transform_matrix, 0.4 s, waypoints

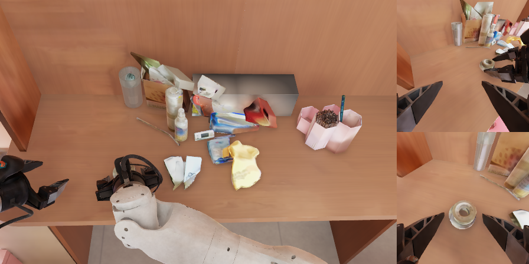R 465 132 20, 72 23 -65, 30 -95 0, 79. L 436 295 84, 66 -46 -59, -57 -82 0, 79. Camera 3 -6 849, 59 -5 -81, -3 -100 4
right matrix: 0.620 0.301 0.724 0.465 0.198 -0.953 0.227 0.132 0.759 0.002 -0.651 0.020; gripper: 0.079
left matrix: 0.481 -0.573 0.663 0.436 -0.336 -0.820 -0.464 0.295 0.810 0.000 -0.587 0.084; gripper: 0.079

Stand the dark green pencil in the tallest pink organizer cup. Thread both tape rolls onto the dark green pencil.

right matrix: 0.613 0.302 0.730 0.474 0.192 -0.953 0.233 0.136 0.767 -0.002 -0.642 0.012
left matrix: 0.482 -0.573 0.663 0.436 -0.336 -0.820 -0.464 0.295 0.809 0.001 -0.588 0.084; gripper: 0.080
